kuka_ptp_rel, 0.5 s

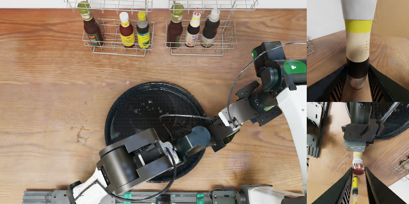R joints 5 84 81 -87 -1 -117, 240 -226 216, 0 1 -100, 85 52 0, 28. L joints -65 125 49 62 0 0, 235 -221 90, 43 -87 -23, -90 -45 0, 43. Camera 28 30 896, 34 1 -94, 0 -100 0

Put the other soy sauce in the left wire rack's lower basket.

R: PTP_REL {A1 0.51, A2 -1.45, A3 -5.39, A4 3.93, A5 0.00, A6 0.04}
R: GRIP(24.9)
L: PTP_REL {A1 -0.03, A2 -0.02, A3 0.00, A4 -0.06, A5 -0.09, A6 -0.19}
L: GRIP(0.0)
